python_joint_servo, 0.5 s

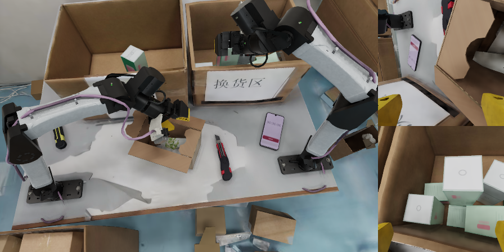R joints 50 98 119 -72 24 39, 309 -212 342, 68 18 -71, 10 -98 -15, 93. L joints -66 111 101 -42 27 109, 134 -12 201, -20 -68 -70, 1 71 -70, 73. Camera -205 -24 865, 44 -3 -90, -11 -99 -2
right.servo_j([0.880, 1.706, 2.070, -1.259, 0.418, 0.688])
right.gripper.move(0.093)
left.servo_j([-1.153, 1.940, 1.766, -0.731, 0.479, 1.907])
left.gripper.move(0.073)

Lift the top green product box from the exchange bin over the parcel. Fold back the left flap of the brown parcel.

right.servo_j([0.831, 1.826, 2.163, -1.339, 0.465, 0.663])
right.gripper.move(0.094)
left.servo_j([-1.157, 1.964, 1.767, -0.678, 0.473, 1.907])
left.gripper.move(0.074)
